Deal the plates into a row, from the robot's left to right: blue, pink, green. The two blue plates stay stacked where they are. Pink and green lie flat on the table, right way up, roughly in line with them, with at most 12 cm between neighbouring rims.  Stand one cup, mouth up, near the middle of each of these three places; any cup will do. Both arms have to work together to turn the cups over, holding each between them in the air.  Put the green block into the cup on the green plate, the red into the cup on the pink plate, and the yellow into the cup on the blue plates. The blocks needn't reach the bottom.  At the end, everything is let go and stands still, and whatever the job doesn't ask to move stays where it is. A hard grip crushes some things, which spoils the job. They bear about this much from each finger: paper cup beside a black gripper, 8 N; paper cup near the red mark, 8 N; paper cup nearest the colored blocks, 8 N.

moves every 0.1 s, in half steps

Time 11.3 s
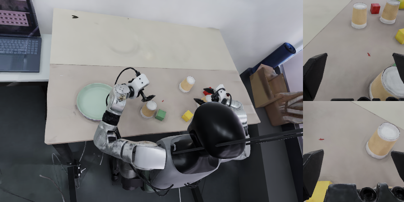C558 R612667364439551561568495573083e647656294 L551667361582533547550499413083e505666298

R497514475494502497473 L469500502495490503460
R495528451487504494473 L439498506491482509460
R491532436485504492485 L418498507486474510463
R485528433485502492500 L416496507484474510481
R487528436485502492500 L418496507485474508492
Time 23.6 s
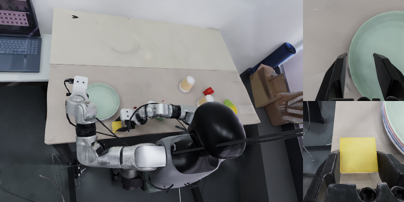C558 R516694321428567482478502598039e592657329 L477680349495575566600504503033e494656284

R493502493504494503490
R497502494
R499502494504496499518
R499502496504496499518
R499500496502498498513
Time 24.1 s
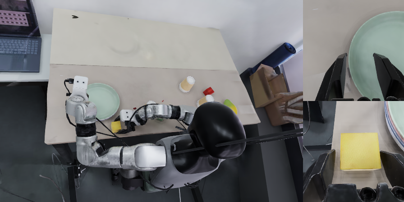C558 R516695320428567482478502597055e592657329 L477680349495575566600504503033e494656284

R494492497
R493492495
R493490495
R493490495504496503500
R493490495504496503500
R493490495504496503500
R493490495
R493490495
R494490497
R496492497
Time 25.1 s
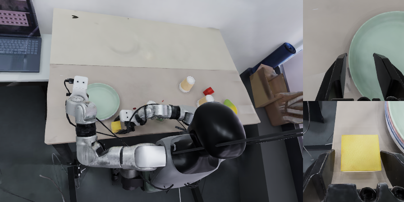C558 R516695320428567482477501597055e591657329 L477680349495575566600504503033e494656284

R496496497
R496496499
R496496499
R498496502
R498496502
hold
R498496502
R498496502
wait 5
R504474501
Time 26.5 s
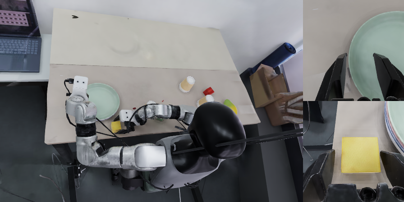C558 R516694320428567482476500597055e592656329 L477680349495575566600504503033e494656284

R510446501
R536430517498506500516
R562430535496514499516
R574448549496520499508
R567460542496518501500
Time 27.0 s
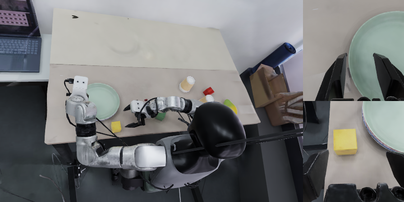C558 R525681328427567489484499599071e600652333 L477680349495575566600504503033e494656284

R565472541496518501500
R545482526498512502500
R547484529498512502500
R552484535498516502500
R564482545496518501500
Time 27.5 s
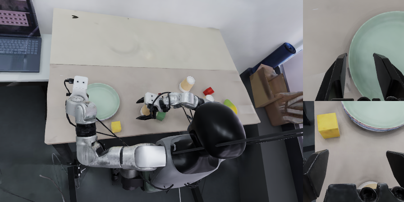C558 R537677337425567499497498600071e612650333 L477680349495575566600504503033e494656284

R548486531496514501500
R546484531496512501500
R551484537496516501500
R564482547498520502500
R546484533497514504500
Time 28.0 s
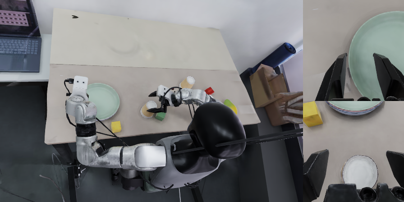C558 R550674346426567507509499600071e623647331 L477680349495575566600504503033e494656284

R546484533497514504500
R553484538497516504500
R568484548498522502500
R548486535497516504500
R550488535497520504500
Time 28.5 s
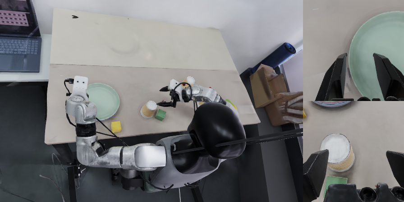C558 R561672354427566516520499598071e631644327 L477680349495575566600504503033e494656284

R561492541497524504500
R574492549500530502500
R554490536499522504500
R556492534499524504500
R564496537499528504500
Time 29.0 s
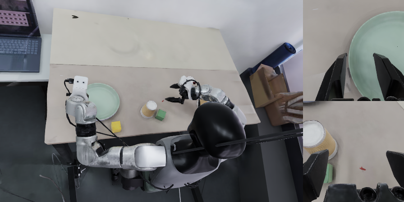C558 R574671361430566528537499593071e638643322 L477680349495575566600504503033e494656284

R575496543499534504500
R577496543499536504500
R579494543501536504500
R573496540502534502500e518502474
R573496540502534502500e515504478
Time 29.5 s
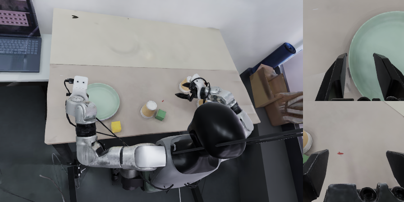C558 R589672369438565543558501582071e643642316 L477680349495575566600504503033e494656284

R579496543502538502500
R583498542502536500500
R581498542502536500500
R575494539502534500500
R570498534502530500500
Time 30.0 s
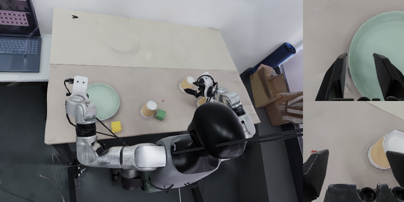C558 R603672377450565557575501566071e645642313 L477680349495575566600504503033e494656284

R559498526502526500500
R550498521502522500500
R544496518500518500500
R538496515500514500500
R533496513500512500500
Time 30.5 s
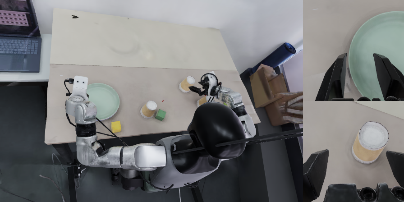C558 R611673380457565563583502556071e645642312 L477680349495575566600504503033e494656284

R529496512502512498500
R529494512502512498500
R529494512502512498500
R529496510500510500500
R523494507502508500500
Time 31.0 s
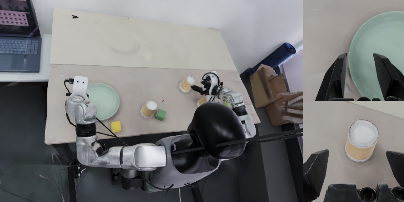C558 R614673382460565565586502551071e645642312 L477680349495575566600504503033e494656284

R518494504
R512494504
R512496502
R512496502
R512496502
R512496502
R512496502
R512496502
R512496502
R512496502
R512496502
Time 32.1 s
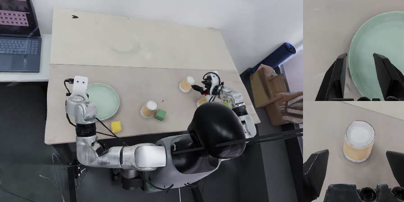C558 R615673382461564566586501551071e645642312 L477680349495575566600504503033e495656284

R510498501
R510498501
R508498501
R510498501
R510498501
R508498501
R510498501
R510498501
R508498501
R510498501
R508498501
R508498501
R508498501
R502514512 L492516501499500508500
R499530524 L484534502500500514500
R493546537 L478554501500500518500
R492554541 L475564503499500520500
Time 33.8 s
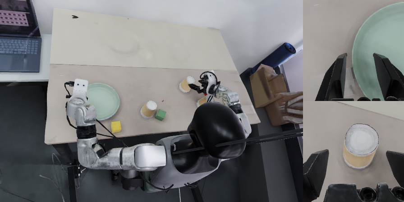C558 R612678387460563566586503550071e642645315 L475686349491575566599510503033e496659282

R493552539 L479556503500500516500
R497546534497502494500 L488546502501500510500
R500534528 L492534501
R497528524 L496530499
R500518514500502498495 L498518500
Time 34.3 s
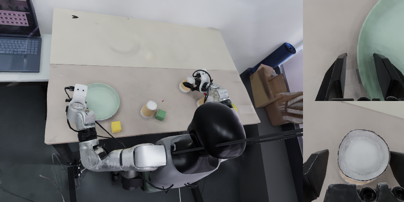C558 R610685394461565566587502550070e636649321 L473695350487574566599515503033e498663281

R503510506500500498495 L500510500
R506502503500500498495
R504502501500500498495 L500504498
R502500500500500498495 L500504498
R500500500500500498495
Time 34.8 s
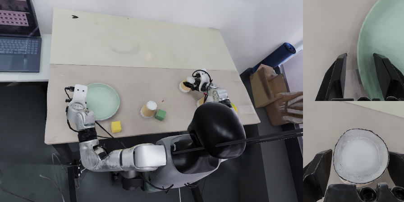C558 R610686394461565566587502549061e635650322 L473695350486573566599516503033e498663281

R500500500500500498495 L500504498
R500500500500498498495
R500500500500498498495 L500504498
hold
hold
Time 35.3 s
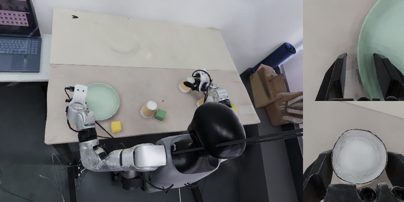C558 R610686394461564566587502549056e635650322 L473695350486573567599516503033e498663281

hold
L502502498498500500468
L502502500498500500468
L500502500500500500481
L498502500500500500483
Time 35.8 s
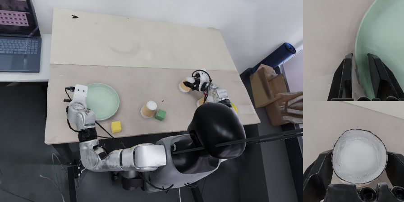C558 R610686394461564566587501550056e635650322 L473696350487574566599516502018e498663281

L498500500500500500483
L498502500500500500483
L496482499499498490490
L494462499499498478490
R502470498 L494452499501498464490
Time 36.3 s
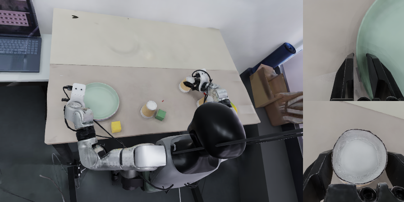C558 R610686394462565566587500550056e635649322 L473693349492575565600508502013e497661283

R502440498 L498452502502500458486
R496442497 L500466502503500466490
R506442503503504508500 L502472502504500470492
R523440505505508511500 L504474503504500470494
R535426509507510511500 L501468506504500468494
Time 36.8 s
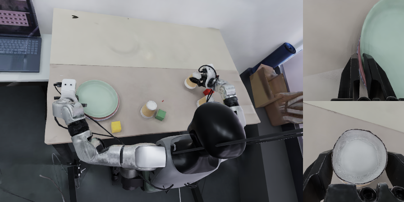C558 R615674395465564568588499547056e638644321 L472686349509575566599484504006e494654287

R549442511508512513500 L501466504502500468495
R559464510508514515500 L503468505504502468500
R559474512510514516500 L506472503504502472500
R551478513510512514500 L504476503503502478497
R529484508507508509500 L502482500502500488498
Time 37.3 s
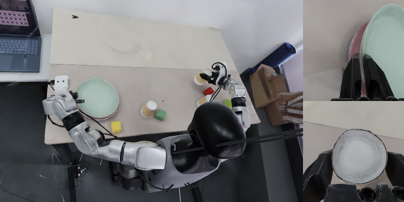C558 R626667397466557575592504538056e640641320 L473682349524571566593464504004e493648291

R527488506507506507500 L502480500503500490498
R527490506505506507500 L504478503503500490498
R529490506507508507500 L503474505504500488498
R525492506505506505500 L503476505503502490498
R520490505505504505500 L500478502503502494498
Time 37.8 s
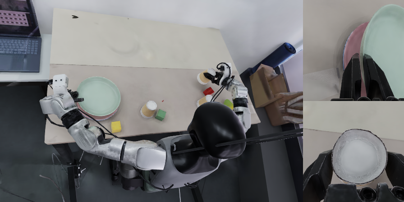C558 R631666398467554578594507535056e640641319 L473679349529569566590457504004e493646293

R520492505503504505500 L500480502503502494498
R520490505506504503500 L502480502503500494498
R518490504506504503500 L502480502503500494498
R514490504504504503500 L502482502
R510496501 L501484504
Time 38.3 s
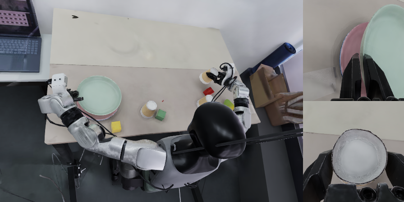C558 R634665399468552580594508532056e640640320 L474678349532568566589454504004e493644294

R506496501 L499486504
R502496500 L499486504
R502496500 L499486504
R502494502 L499486504
R502494502 L499486504
R500496500 L499486504
R500498500 L499486504
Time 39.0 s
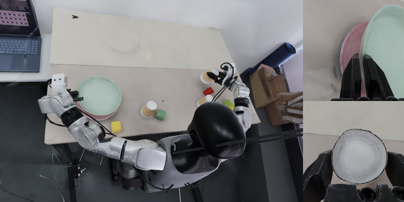C558 R635665399469552580595508532056e640640320 L474678349532568566589454505004e493644294

L499486504
L499486504
L499490504
L501490504
L499490504
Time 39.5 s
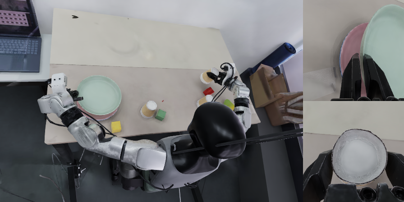C558 R635665399469552580595508532056e640640320 L474677349532568566589454504004e493644295

R498496500 L500492502
L500492502
L500492502
L499492504
L500492502
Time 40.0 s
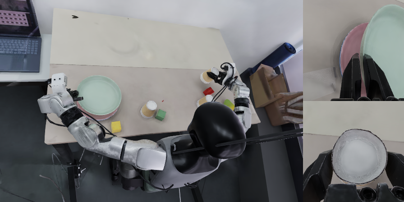C558 R635664399469551580594508532056e640640320 L474677349532568566589454505004e493644295

L500492502
L502492502
L499490504
L499490504
L500492502
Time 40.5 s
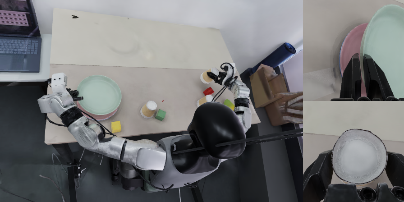C558 R635664399469551580594507532056e640640320 L474677350532568566589454504004e493644295

L500492502
L500492502
L500492502
L499492504
L526484518504504501498
L550476531504508501498
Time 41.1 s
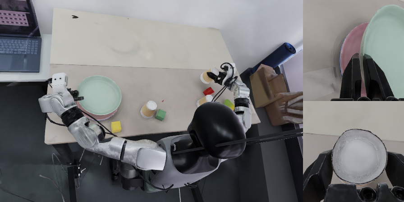C558 R635665399469551580594508532056e640640320 L475677350531569566589455504004e493644295

L552474529504510499498
L558472534505510497498
L562472537505510497498
L579468545505512497498
L554472530505508497498
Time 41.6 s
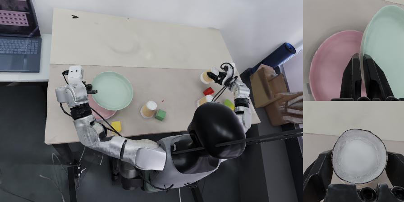C558 R635665399469551580594508532056e640640320 L488673357536568563589455498004e494646297

L554472530504510499498
L560472533504510499498
L577468543504514499498
L553478527502510498498
L555478528502510498498
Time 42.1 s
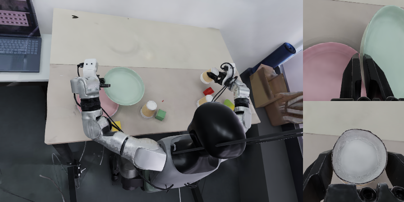C558 R635665399469551580594508532056e640640320 L499669364540568562589455492004e497647303

L560476531502510498498
L579470541502514498498
L553478526502510498498
L559480524501512496498
L569480528501512496498
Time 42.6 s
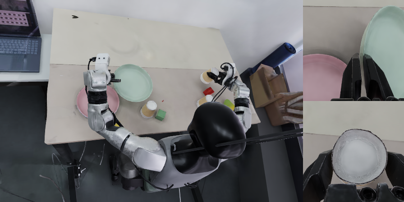C558 R635665399469551580594508532056e640640320 L510666370542569559589456487004e500644309

L588474536503516494498
L565480523503512494498
L564482519503512496498
L574480520503512496498
L593476525505516495498
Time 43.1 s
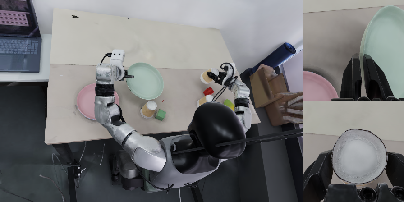C558 R635665399469551580594508532056e640640320 L524664375547569555588456481004e505642315

L566480517505512495498
L567484511505514497498
L575484510505514497498
L597482511505516495498
L569480510505512495498
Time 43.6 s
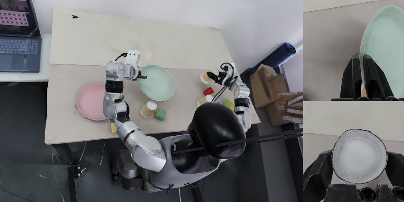C558 R635665399469551580594508532056e640640320 L539665377551570550586455474004e511644319

L570480506505512495498
L574484506506512497498
L596484505507516495498e530500518
L566482505507512495498e513492510
L568482505505512495498
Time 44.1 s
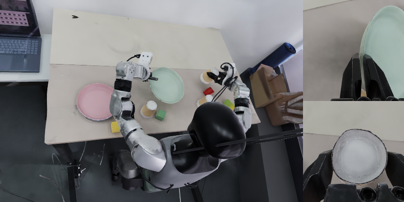C558 R635665399469551580594508532056e640640320 L552666378555569547584456468004e516645322

L582486503505514495498
L599488502505516495498
L570484502505512495498
L566490505505510497498e519484511
L574498504505512497498e525484511
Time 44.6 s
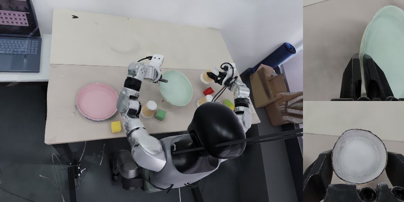C558 R635665399469551580594508532056e640640320 L566668378558569543581456462004e522646325

L593504501503516494498
L585520502503514494498
L568538505505510497498
L550536505506508497498
L532546504505506497498
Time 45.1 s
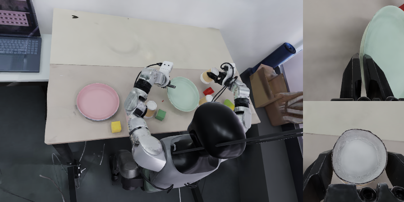C558 R635665399469551580594508532056e640640320 L579677378562569538577455456003e529648326

L518552504505504497498
L514540504
L514532504506502497498
L516528504506502497498
L516528502
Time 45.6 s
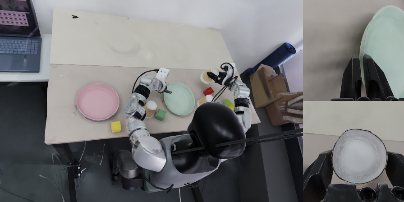C558 R635665399469551580594508532056e640640320 L579689378562569538578455456003e529653324

L516520504505504497498
L516514504
L510516503
L508514501
L508508501
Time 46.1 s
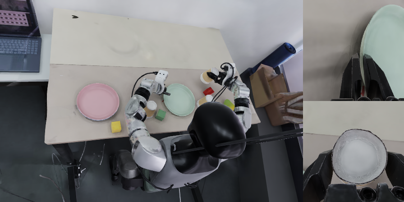C558 R635665399469551580594508532056e640640320 L580693378564567538576453455004e530654324

L510508501
L510510501
L508512501
L508512501
L508506499
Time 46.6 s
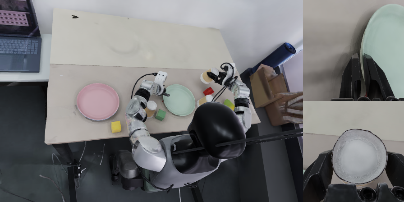C558 R635665399469551580594508532056e640640320 L580696378565566538575453455004e531655324

L508502499
L508500499502502502519
L508500499502502502519
L508496499500502500514
L512492500
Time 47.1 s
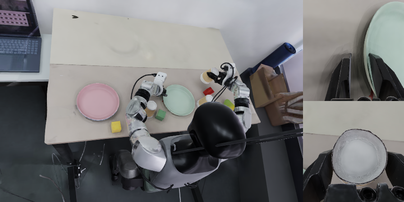C558 R635665399469551580594508532056e640640320 L579698378562568539577455456022e531655323

L512490500
L514488500
L514488500
L514488502
L514488502
L514488502
L514488502
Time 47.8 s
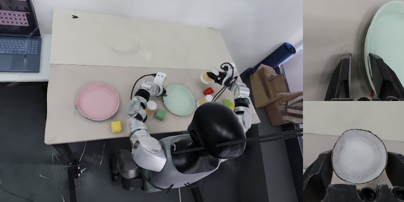C558 R635665399469551580594508532056e640640320 L579698378563568538577454456022e531655324

L514488502
L512488500
L510488501
L510488501
L508490503
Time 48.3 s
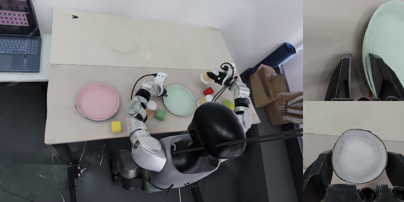C558 R635665399469551580594508532056e640640320 L580698378563568538577454455022e532655324

L508490503
L508490503
L510488503
L510488503
L510488503
L510488501
L510488503
L508490501
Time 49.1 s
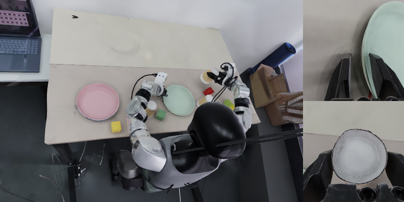C558 R635665399469551580594508532056e640640319 L580697378563568538577454455022e532655324

L506492501
L506492501
L506494501
L504494501
L504494501
L504494501
L504496501
L504496501
R483492492507494509500 L495478495
R464484481514488516500 L485460490
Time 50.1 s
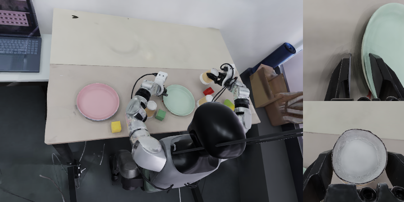C558 R634666397467551580594509533056e641641318 L579695378562568539577456455022e530655323

R441470474521482525500 L474438484504498486540
R427454472526478532500 L470430482505496477540
R442456482523484525500 L478444487505498478540
R444452480525484526500 L481438489510496471529
R437452475526482530500 L473436490511494461517
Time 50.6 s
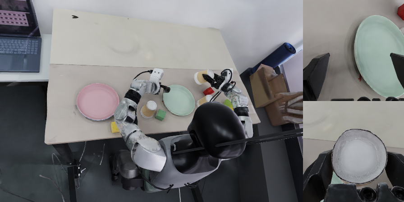C558 R623661391450533580587520546056e645646311 L572684375569557544572447455079e520658319

R449466477519486525500 L475450494510494469506
R444456478523484525500 L478440497513494465500
R441456474524482528500 L475438494513494461500
R453466477521486523500 L477450495511494467500
R451464475521486525500 L479446493513496465500
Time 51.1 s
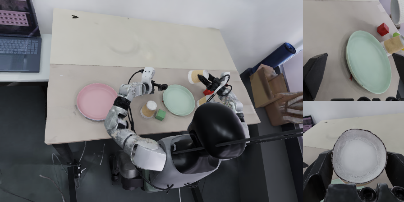C558 R612656386438514577577527557056e645651307 L567676374577539550562436454082e513661312

R444460470524482530500 L473442488514494459500
R455468474519486525500 L475456490510494469500
R453464473521486525500 L476446487513496465500
R444464468522482527500 L470444480513496461500
R453470473517486523500 L474456484510496469500
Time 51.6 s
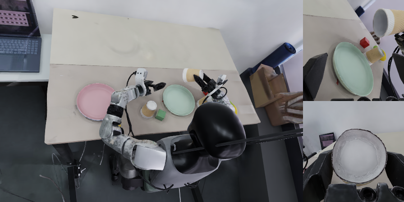C558 R600649380429489569563532570056e642659305 L561666370582513555545426450082e510666305

R452472469517484523500 L474450480513496467500
R442474464521482525500 L472448472513496461500
R453480471517484523500 L475458474511496467500
R452480469517484521500 L476452470513496467500
R442474464521482523500 L473450462515498462500
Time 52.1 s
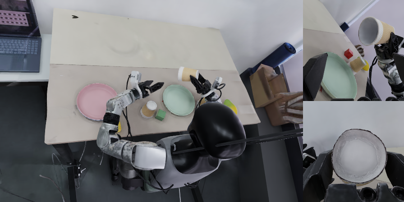C558 R590644374426469559549533580056e637665305 L557658365581490557529421445082e509670297

R450478469517484521500 L478464469510498469500
R448476467519484521500 L476456466513498467500
R440474463521482523500 L474454458513498461500
R448480469518484519500 L477466464510500469500e521526469
R446478466520484519500 L475460464513498467500e526526471
